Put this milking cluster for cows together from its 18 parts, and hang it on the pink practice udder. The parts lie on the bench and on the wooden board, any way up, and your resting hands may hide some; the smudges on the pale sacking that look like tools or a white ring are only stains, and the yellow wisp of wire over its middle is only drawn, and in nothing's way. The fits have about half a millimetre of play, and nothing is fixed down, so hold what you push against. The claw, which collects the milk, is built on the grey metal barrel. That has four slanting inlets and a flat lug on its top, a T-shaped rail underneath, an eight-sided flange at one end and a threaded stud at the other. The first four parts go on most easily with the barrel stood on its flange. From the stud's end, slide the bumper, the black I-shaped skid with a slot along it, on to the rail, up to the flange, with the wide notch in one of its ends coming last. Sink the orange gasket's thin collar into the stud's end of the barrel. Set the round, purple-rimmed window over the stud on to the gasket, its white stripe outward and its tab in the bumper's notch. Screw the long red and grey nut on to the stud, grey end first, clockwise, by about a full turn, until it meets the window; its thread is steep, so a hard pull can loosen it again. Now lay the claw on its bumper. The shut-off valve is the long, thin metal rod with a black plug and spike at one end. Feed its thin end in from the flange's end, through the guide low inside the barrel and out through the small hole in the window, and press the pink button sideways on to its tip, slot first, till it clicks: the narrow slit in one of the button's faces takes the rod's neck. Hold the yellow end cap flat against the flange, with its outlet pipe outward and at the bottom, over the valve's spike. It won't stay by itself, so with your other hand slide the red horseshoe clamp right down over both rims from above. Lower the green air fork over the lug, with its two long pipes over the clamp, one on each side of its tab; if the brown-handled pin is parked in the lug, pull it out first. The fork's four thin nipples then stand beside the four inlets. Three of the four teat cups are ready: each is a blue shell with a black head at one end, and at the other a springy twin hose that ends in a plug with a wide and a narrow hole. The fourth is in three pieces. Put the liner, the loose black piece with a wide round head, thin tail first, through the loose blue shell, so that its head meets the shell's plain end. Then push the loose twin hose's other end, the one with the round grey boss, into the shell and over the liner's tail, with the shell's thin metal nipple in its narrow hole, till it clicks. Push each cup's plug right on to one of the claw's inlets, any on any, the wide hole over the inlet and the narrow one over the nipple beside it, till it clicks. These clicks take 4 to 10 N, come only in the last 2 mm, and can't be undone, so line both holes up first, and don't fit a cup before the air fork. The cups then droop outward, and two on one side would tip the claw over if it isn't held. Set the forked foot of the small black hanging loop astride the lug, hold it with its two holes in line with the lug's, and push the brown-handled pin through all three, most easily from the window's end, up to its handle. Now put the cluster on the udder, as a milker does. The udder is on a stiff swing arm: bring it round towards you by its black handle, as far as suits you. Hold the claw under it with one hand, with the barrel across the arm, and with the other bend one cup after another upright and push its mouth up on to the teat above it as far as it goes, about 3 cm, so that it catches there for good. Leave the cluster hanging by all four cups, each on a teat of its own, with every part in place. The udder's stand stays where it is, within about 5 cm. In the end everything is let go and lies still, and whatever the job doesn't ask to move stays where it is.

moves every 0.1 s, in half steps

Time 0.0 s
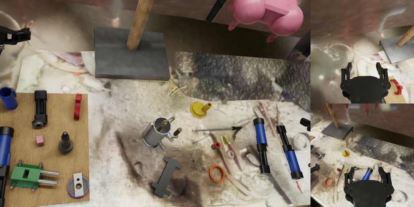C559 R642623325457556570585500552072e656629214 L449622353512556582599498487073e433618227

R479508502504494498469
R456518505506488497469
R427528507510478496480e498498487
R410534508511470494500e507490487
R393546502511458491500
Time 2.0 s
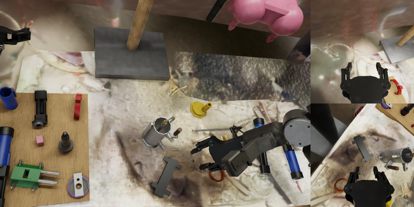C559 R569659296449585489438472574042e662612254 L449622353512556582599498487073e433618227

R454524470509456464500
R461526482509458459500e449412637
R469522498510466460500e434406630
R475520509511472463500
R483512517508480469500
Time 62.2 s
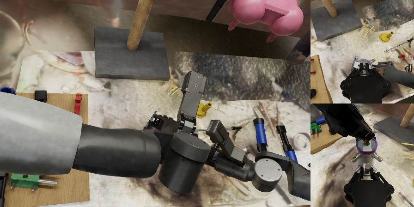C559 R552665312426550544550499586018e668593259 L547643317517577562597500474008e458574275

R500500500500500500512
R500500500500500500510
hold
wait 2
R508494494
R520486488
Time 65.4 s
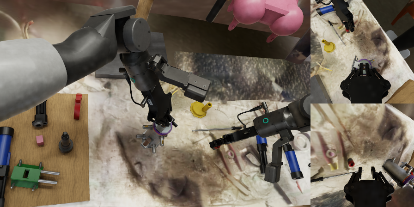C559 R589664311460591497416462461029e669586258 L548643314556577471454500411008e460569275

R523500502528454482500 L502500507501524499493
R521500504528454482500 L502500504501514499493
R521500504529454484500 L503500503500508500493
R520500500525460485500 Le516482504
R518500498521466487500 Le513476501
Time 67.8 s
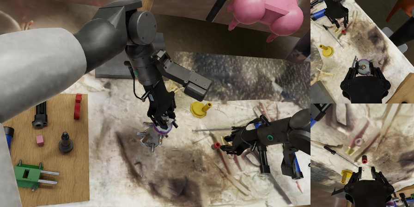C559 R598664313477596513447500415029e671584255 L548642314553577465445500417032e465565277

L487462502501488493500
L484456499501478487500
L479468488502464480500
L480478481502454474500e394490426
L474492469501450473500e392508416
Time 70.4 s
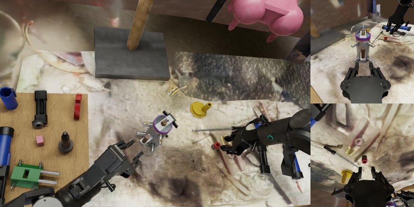C559 R598664313477596513447500415029e671584255 L532661302571525565567502426032e426595236

L517504519499502499500
L520506525
L523506528
L525506524
L522506518
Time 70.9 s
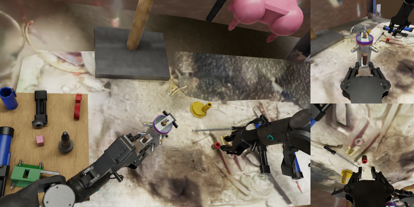C559 R598664313477596513447500415029e671584255 L537663308572525565567501425032e430597243

L517506514
L510502510
L506502506
L503502503
hold
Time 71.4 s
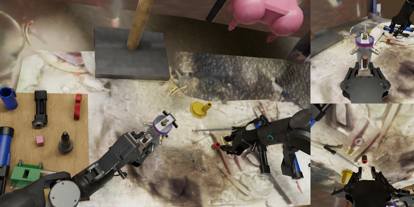C559 R598664313477596513447500415029e671584255 L539663310572525565567501425032e431598245

hold
hold
L501500501500500500469
L500500500500500500469
L500500500500500500481
L500500500500500500483
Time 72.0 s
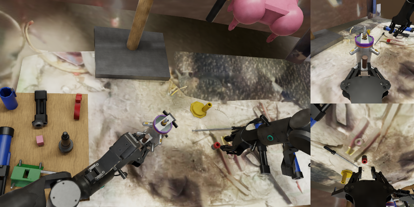C559 R598664313477596513447500415029e671584255 L539663310572525565567501425018e431598245

L500500500500500500483
L500500500500500500483
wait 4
R500508503
R500516506501502501500
R502528507501504501500
R502536504500506500500
R497538503
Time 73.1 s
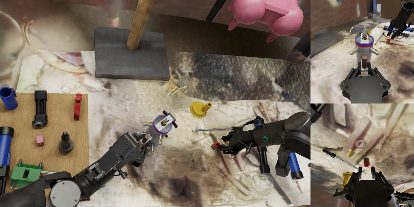C559 R598669315477596516445501417029e671585255 L539663310572525565567501425018e431598245

R494536503
R494530503
R496524502
R499516501e496492510
R499510501e497488509
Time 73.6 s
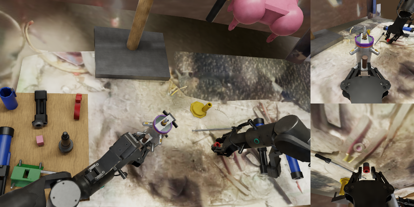C559 R596675315477596515445500417029e670586258 L539663310572525565567501425018e431598245

hold
hold
hold
hold
R500500500500500500471
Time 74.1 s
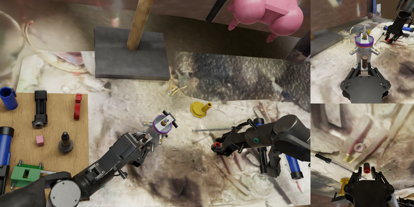C559 R596675315477596515445500417029e669585259 L539663310572525565567501425018e431598245

R500500500500500500471
R500500500500500500482
R500500500500500500482
R500500500500500500482
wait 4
R500490500
R500480500
R500466500
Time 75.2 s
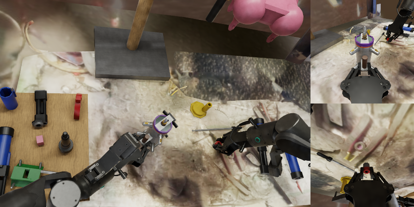C559 R597673315478596515445500417018e670584259 L539663310572525565567501425018e431598245

R499456499
R483434500501488501490
R469418501501474501490
R451412505503458500490
R436414506504448498490
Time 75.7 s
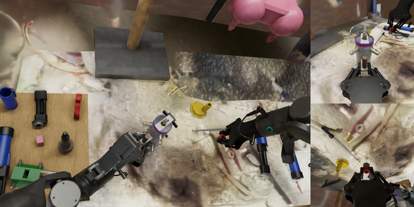C559 R589655315474596509465500406018e668578262 L539663310572525565567501425018e431598245

R434424506503446497490
R435430507501446499490e456426555
R437438508501446499490e449420551
R442444511504448496490
R441456507503448497490
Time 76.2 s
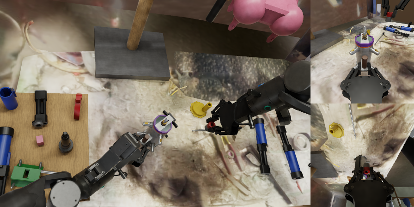C559 R573640315473596498509500400019e657564274 L539663310572525565567501425018e431598245

R438462507501446499490
R438470507501446499490e426438540
R437476508503446497490e419438536
R442486508504448496490
R439494508503448497490
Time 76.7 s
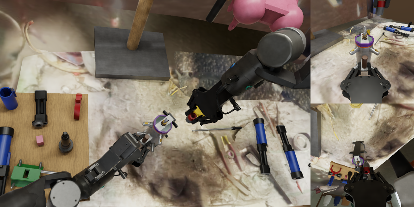C559 R555633316478597486560502420019e637552285 L539663310572525565567501425018e431598245

R444500504500452497490e419474527
R449504504500458497490e421472519
R466508506501470499490
R473510505500476500490
R483510503499484499490e460482501
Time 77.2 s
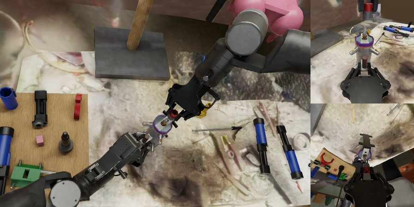C559 R544634316484597479582501443019e622549290 L539663310572525565567501425018e431598245

R487508502501492499490e463472495
R500504506
hold
hold
hold
R503500497501500499490
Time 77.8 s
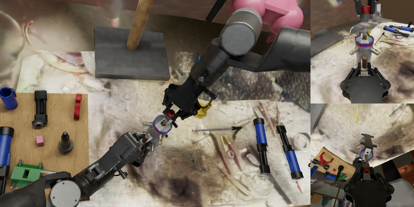C559 R543635317485597480583502445019e618545289 L539663310572525565567501425018e431598245

R504500498504502498490
R503504500e487472488
R504510501e481472488
R506516503
R504520501
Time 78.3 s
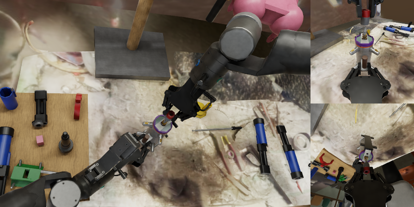C559 R543636317485597482583502444019e616542287 L539663310572525565567501425018e431598245

R501522499
R501522499
R501518499e489498500
R501516499e490496499
R503510500
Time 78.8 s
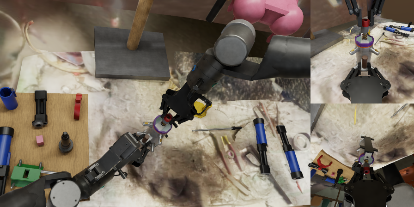C559 R543641317485597482583502444019e615542288 L539663310572525565567501425018e431598245

R501506499
R501504499
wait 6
R500504500501512499490
R499506501501524499490
R500502500500542500490
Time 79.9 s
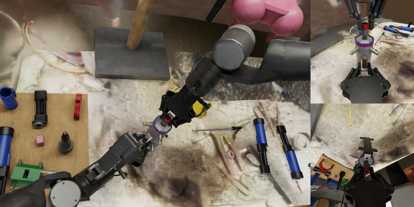C559 R543642317484598485575502434019e615542288 L539663310572525565567501425018e431598245

R500500503501556501490
R499498501501566501490e538510498
R499498501500572500490e540520502
R499498501499574501490
R499500501500574500490
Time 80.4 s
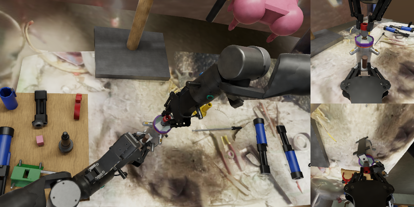C559 R543643317479598497520502402019e623545288 L539663310572525565567501425018e431598245

R500500503501574501490
R499500501501574501490
R500500500500574500490
R501500501500576500490e477466489
R503500503500582500490e460442481
